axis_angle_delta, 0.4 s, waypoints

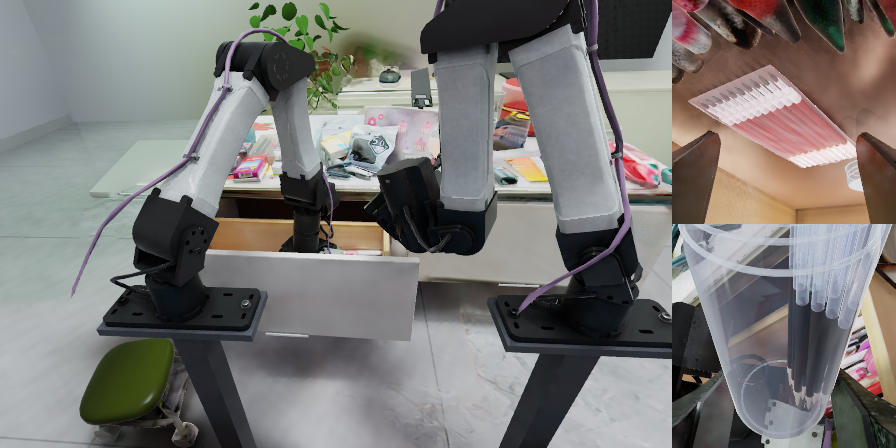R 265 -26 475, 97 6 -23, -11 -72 -69, 51. L 320 194 277, 7 14 -99, -92 39 -1, 77. Camera -320 11 819, 84 9 -54, 8 -100 -4

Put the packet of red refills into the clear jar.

right position: 0.0 0.0 0.0; rotation: 0.33 0.32 0.89 0.1; gripper: 3.6
left position: -0.7 0.2 -1.3; rotation: 0.89 0.17 0.42 1.5; gripper: 6.9
